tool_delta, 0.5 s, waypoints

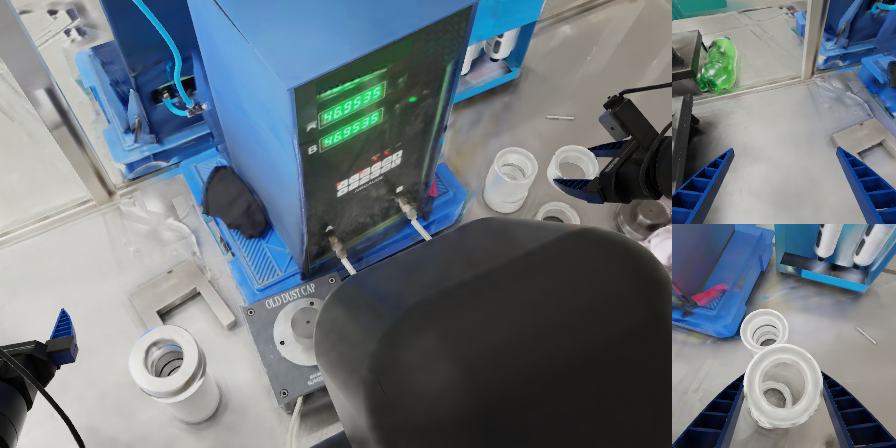R 367 813 538, -48 72 49, 70 -2 71, 68. L -407 784 274, -18 57 80, 98 0 21, 102. Camera 955, 0 88 48, 100 0 0

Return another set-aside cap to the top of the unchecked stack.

R559474550504503499459 L500500500500500500501
